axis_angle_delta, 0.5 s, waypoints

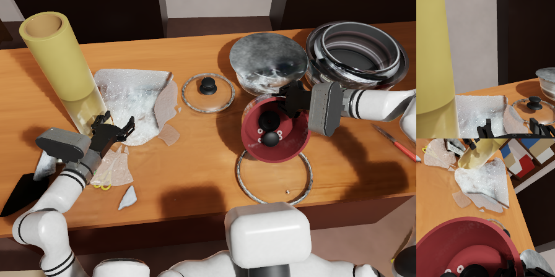R 443 -87 235, 59 58 -57, 73 -8 68, 11. L 432 317 183, 93 -27 -25, -29 -96 -4, 62. Camera -60 102 816, 55 -2 -83, -4 -100 0

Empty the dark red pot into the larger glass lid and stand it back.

right position: -2.1 -0.8 -0.3; rotation: -0.04 -0.81 0.58 20.6; gripper: 0.0
